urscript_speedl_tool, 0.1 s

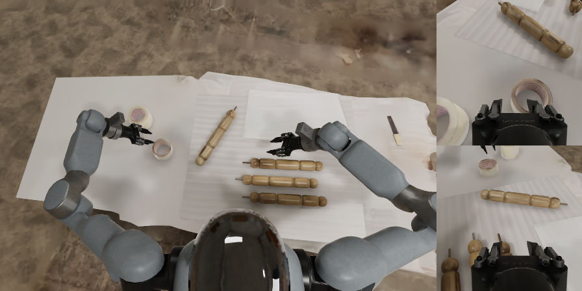R 145 1093 470, -60 76 24, 37 0 93, 46. L -381 1182 569, 54 82 18, 32 0 -95, 47. Camera 1277, -6 91 40, 100 6 0

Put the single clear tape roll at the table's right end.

speedl(in_tool([0.000, 0.000, 0.000, 0.00, 0.00, 0.00]), a=5) # right
rq_move(141) # right
speedl(in_tool([0.005, -0.008, 0.133, 0.00, 0.00, 0.00]), a=5) # left
rq_move(139) # left
